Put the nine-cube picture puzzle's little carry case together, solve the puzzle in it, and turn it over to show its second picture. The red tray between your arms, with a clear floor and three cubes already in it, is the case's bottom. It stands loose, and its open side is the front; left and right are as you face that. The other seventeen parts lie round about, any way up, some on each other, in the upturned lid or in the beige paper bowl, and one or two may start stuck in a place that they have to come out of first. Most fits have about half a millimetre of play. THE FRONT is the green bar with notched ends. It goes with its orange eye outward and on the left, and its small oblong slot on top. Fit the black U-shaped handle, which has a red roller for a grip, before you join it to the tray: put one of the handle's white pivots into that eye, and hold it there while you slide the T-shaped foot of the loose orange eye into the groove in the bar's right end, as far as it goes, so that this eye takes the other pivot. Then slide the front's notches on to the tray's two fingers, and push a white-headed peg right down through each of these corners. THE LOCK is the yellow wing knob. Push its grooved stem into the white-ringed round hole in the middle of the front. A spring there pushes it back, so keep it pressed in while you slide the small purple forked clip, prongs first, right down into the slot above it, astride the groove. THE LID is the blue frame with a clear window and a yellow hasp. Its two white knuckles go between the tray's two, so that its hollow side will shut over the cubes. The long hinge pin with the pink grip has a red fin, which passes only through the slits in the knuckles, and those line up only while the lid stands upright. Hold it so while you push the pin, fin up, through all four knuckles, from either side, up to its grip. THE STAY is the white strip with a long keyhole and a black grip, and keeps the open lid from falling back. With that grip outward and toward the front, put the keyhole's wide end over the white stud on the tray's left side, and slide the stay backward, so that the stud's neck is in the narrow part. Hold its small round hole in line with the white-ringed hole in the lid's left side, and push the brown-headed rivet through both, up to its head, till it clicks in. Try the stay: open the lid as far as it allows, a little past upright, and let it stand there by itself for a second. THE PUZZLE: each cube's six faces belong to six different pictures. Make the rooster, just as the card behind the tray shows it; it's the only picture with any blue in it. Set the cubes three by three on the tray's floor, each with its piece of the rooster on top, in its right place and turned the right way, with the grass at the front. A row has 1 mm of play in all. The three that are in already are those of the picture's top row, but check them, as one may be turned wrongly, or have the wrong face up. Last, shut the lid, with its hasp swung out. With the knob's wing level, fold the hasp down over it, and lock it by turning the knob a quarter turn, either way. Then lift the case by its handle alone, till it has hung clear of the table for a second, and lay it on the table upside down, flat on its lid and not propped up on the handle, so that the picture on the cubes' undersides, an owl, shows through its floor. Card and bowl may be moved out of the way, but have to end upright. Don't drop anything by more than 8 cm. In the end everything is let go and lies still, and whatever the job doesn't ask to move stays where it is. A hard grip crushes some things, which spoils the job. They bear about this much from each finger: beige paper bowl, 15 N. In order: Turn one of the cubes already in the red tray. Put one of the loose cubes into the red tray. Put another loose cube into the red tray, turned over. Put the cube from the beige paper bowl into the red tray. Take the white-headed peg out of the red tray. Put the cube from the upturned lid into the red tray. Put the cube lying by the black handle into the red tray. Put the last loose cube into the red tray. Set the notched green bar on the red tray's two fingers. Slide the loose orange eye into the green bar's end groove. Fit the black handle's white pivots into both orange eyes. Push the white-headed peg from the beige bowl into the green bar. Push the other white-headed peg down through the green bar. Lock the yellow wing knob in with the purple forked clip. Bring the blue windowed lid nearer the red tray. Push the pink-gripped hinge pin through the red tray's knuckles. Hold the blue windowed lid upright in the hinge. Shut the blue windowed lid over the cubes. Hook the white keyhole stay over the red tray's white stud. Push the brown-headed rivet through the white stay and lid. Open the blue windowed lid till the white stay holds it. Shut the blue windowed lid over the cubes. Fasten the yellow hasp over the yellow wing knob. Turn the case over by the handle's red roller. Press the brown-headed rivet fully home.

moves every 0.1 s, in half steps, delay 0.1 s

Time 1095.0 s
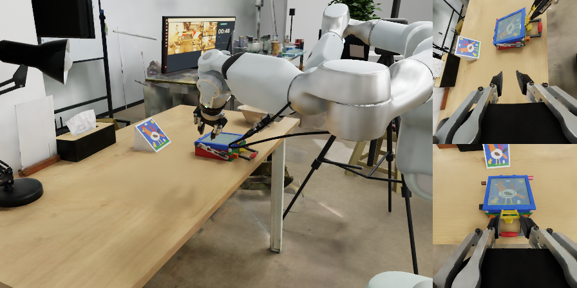C520 R526604555434567534544498590041e611510603 L490587513488575565590536476029e554534389

R502508499
R502504499
hold
hold
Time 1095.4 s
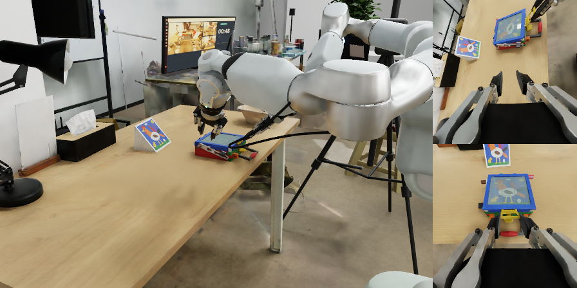C520 R526605555434567534543498590041e610509603 L490587513488575565590536476029e554534389

R500502500500500500514
R500502500500500500512
R499500498500500500509
hold
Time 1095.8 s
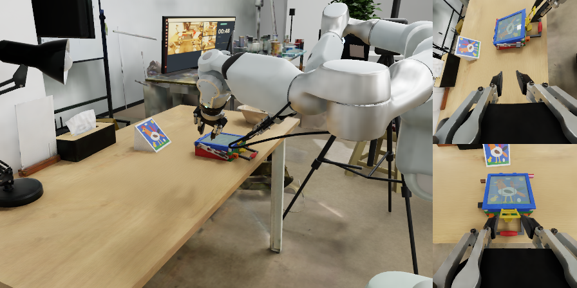C520 R526606555434567533543498590051e610509602 L490587513488575565590536476029e554534389

hold
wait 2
R491492504
R484484508
R477484513501500502482
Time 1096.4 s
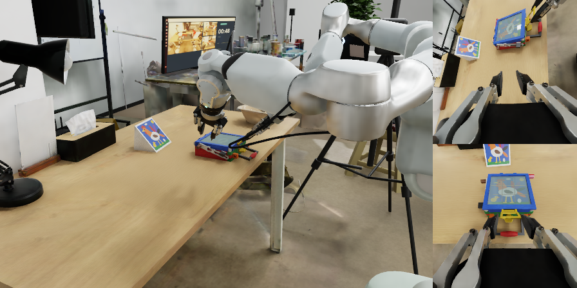C520 R525605555434567533543497590051e610509602 L490587513488575565590536476029e554534389

R478488515501500502482
R496502506500500500488
R512512497
R520522491e492498493
